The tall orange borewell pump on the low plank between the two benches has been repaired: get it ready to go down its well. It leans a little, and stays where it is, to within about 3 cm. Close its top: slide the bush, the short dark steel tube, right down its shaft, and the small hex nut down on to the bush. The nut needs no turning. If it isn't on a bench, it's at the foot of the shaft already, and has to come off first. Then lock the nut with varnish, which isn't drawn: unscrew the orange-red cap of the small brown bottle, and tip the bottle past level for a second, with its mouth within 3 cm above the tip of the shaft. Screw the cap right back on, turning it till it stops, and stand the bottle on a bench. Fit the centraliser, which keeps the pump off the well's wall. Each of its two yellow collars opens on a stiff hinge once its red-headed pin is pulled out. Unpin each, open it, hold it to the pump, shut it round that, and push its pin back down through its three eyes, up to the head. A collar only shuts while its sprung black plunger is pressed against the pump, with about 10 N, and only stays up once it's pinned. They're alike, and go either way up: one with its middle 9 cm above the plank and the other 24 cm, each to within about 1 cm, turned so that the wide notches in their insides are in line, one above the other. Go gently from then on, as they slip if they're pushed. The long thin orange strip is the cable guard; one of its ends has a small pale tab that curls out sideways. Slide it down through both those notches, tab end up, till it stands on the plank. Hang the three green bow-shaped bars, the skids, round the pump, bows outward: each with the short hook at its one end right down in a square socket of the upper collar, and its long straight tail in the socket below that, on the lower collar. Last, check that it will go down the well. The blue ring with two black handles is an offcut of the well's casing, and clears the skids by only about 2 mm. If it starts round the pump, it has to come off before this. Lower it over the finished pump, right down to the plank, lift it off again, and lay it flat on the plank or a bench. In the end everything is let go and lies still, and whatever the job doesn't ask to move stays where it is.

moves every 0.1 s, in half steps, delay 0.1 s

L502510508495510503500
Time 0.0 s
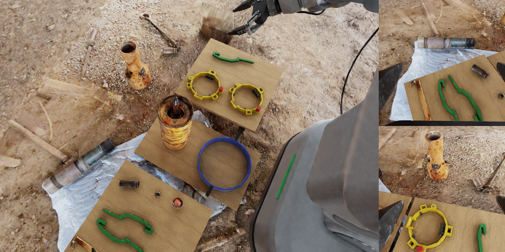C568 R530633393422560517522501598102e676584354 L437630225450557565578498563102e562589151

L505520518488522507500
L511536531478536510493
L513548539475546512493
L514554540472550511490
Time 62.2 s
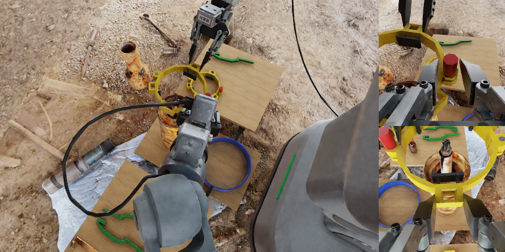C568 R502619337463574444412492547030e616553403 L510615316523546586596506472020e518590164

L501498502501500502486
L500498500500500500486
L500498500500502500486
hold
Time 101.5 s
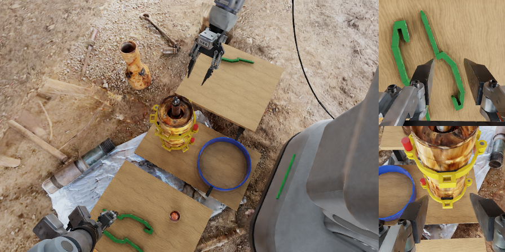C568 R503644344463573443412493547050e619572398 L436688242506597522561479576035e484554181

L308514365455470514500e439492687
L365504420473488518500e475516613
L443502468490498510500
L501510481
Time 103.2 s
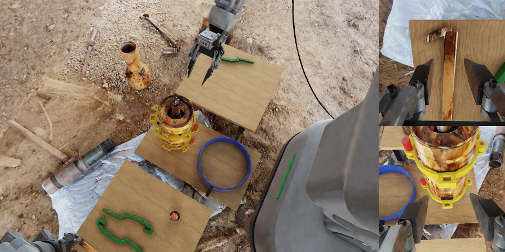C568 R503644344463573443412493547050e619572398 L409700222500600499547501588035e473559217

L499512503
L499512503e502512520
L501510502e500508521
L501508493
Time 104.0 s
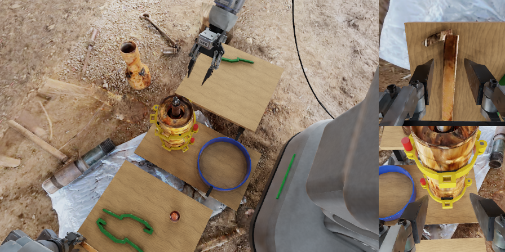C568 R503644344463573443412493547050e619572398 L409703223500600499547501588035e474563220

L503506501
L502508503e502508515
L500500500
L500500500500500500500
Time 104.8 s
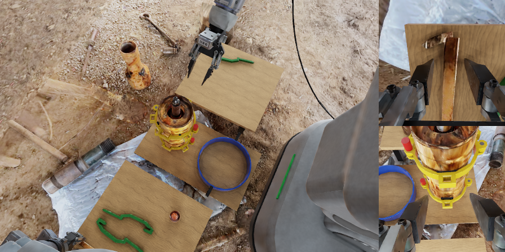C568 R503644344463573443412493547050e619572398 L409704223500600500546500589030e474564222

L502502499500500500476
L500500500500500500485
L499500498500500500485
L499500498500500500485
hold
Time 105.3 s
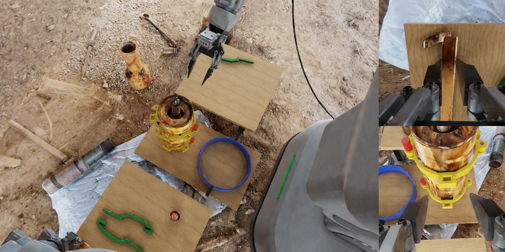C568 R503644344463573443412493547050e619572398 L409704223500600500546500589016e474563222

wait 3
L500472500
L500446500
L506404510508504502490
L518382520515510505490
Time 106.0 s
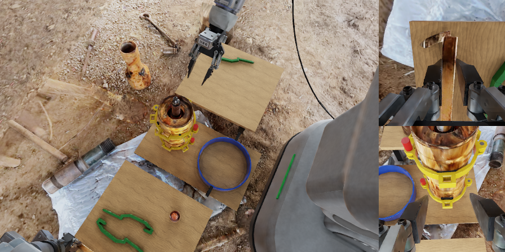C568 R503644344463573443412493547050e619572398 L409696223499600500547500588016e473555219

L542378538527518507490
L562388557537528509490
L575396563543532510490
L574398566545532511490
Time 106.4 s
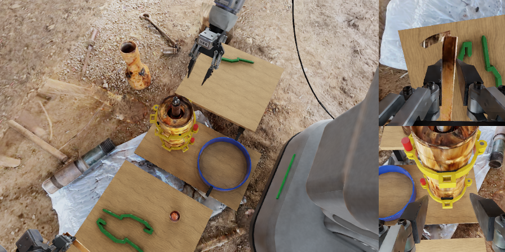C568 R503644344463573443412493547050e619572398 L416673231493597521562487578016e475528204

L575398568545532511490e562450375
L572396565545532514490e569474371
L566392575549530513490
L565390574547532514490
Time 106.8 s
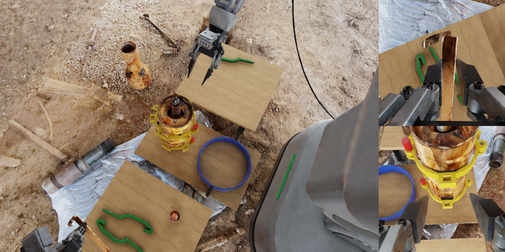C568 R503644344463573443412493547050e619572398 L430653243494585552580473554016e486518181

L564394565545532514490e563520409
L563396563545532514490e562538414
L557390569548532516490
L559388568548534516490
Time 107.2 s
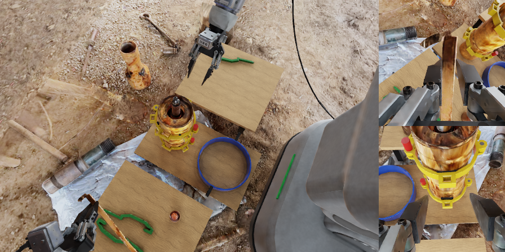C568 R503644344463573443412493547050e619572398 L444632256502563577592469522016e498521164

L562392564546534515490
L561396562546532515490e515536478
L562396561545532514490e503532489
L563398558545532514490
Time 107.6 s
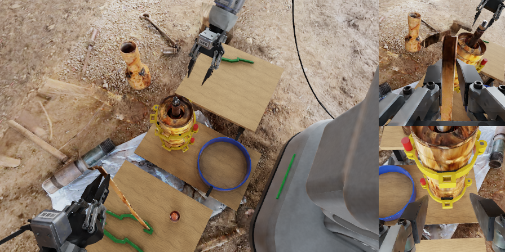C568 R503644344463573443412493547050e619572398 L457610268518536592597478489016e501527159

L562396561544534516490
L566400559543534515490
L563414563537530513490e467518528
L562430564532526512490e469526527
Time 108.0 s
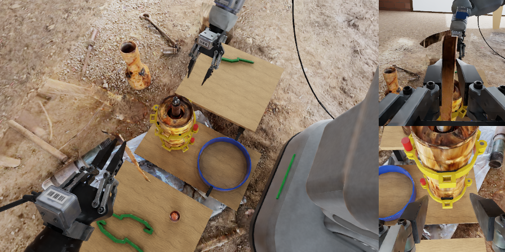C568 R503644344463573443412493547050e619572398 L470589280538509592593496462016e496528164

L555454568525518507490
L547480570514510504490
L540500562504504500490e481522520
L536504555e489530509
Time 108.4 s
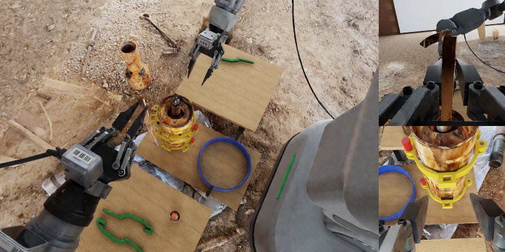C568 R503644344463573443412493547050e619572398 L480582294547499588588507453016e491530170

L523500540
L517500530
L509498516
L506498506e502512496
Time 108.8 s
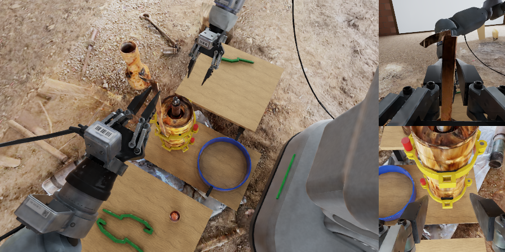C568 R503644344463573443412493547050e619572398 L484583301548499588588506453016e489534172

Le503512494
L498494501
L498496501
L498496501
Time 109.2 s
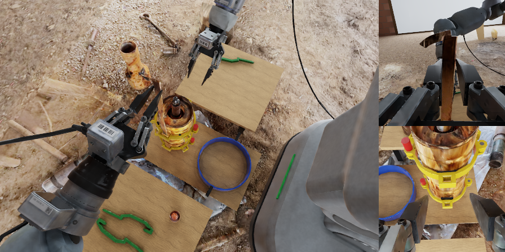C568 R503644344463573443412493547050e619572398 L485583301548499588588506452016e489535171

L500496500
L500496500
L499496503
hold
L501496502
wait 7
L500502500
L500506500
L502510499502500499490
L503516498e502526496
L503514498e503528494
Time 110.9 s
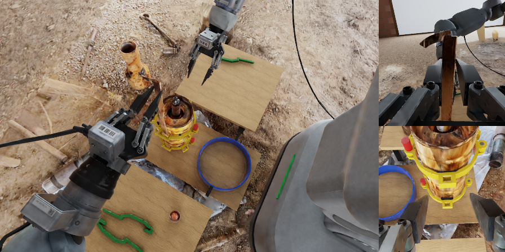C568 R503644344463573443412493547050e619572398 L485584301548498588588507453016e489536171

L497510499
L498514501503500501490
L500514500
L500516500e501522497
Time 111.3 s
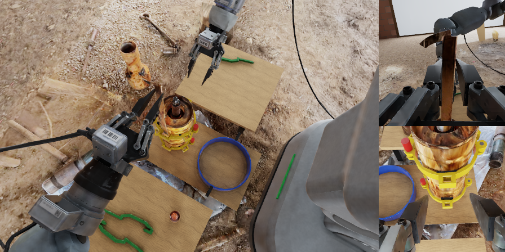C568 R503644344463573443412493547050e619572398 L485586301547497588588507453016e489539171

L500516500e502526496
L499514498
L500514500
L500516500
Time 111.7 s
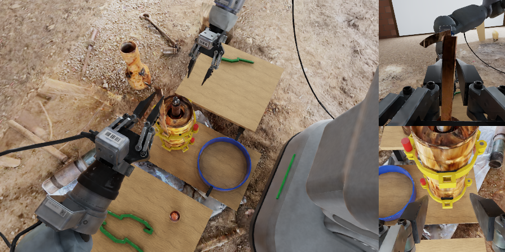C568 R503644344463573443412493547050e619572398 L485588301547497588588507453016e489543170

L501512502e502520499
L500510500e504522495
L499506498
L499506498
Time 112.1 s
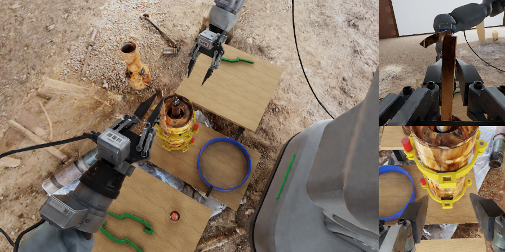C568 R503644344463573443412493547050e619572398 L485590301548497588588507453016e489545170

L502506499
hold
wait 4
L500514500
L499528503
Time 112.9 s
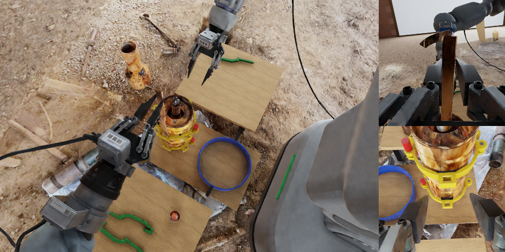C568 R503644344463573443412493547050e619572398 L485591301547497588588508453016e489546171

L499550503
L497564502e495544515
L497572502e496554514
L493570504
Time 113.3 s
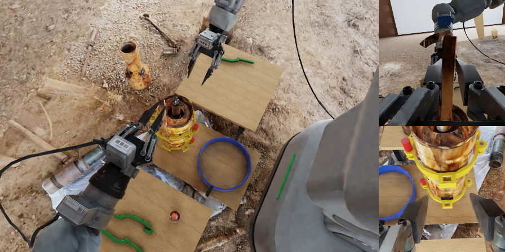C568 R503644344463573443412493547050e619572398 L485601302548497588588508452016e487551174

L495568503
L495570503e501554518
L494568501e507560512
L492560502
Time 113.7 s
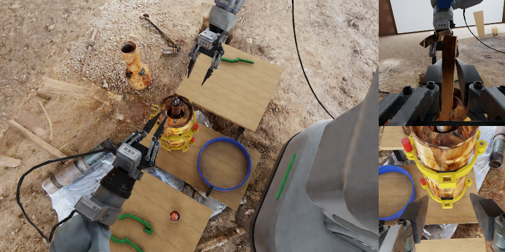C568 R503644344463573443412493547050e619572398 L484615303548497588587508452016e487561178

L494544501
L497530502e511536503
L497514502e513528495
L497502502
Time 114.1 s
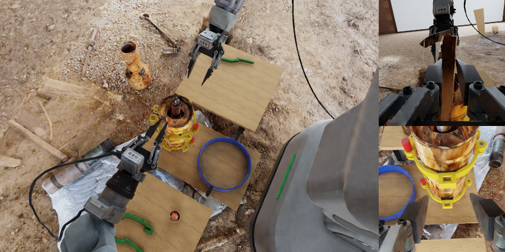C568 R503644344463573443412493547050e619572398 L484623303548497588588507452016e488568180

hold
hold
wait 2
L500504500
L500508500
